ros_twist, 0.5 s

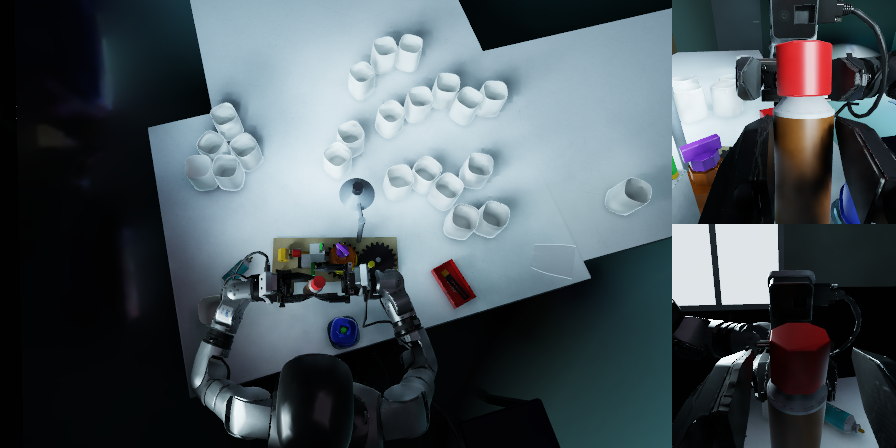R 263 20 215, -4 96 29, 100 5 -1, 53. L 259 38 192, 6 -99 9, -100 -6 0, 34. Camera 77 -22 1150, 33 0 -94, -1 -100 0

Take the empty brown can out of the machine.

right_twist: {linear: {x: 0.003, y: -0.044, z: -0.016}, angular: {x: 0.00, y: 0.00, z: 0.00}}
right_gripper: {position: 0.054}
left_twist: {linear: {x: 0.000, y: -0.001, z: -0.001}, angular: {x: 0.00, y: 0.00, z: 0.00}}
left_gripper: {position: 0.000}
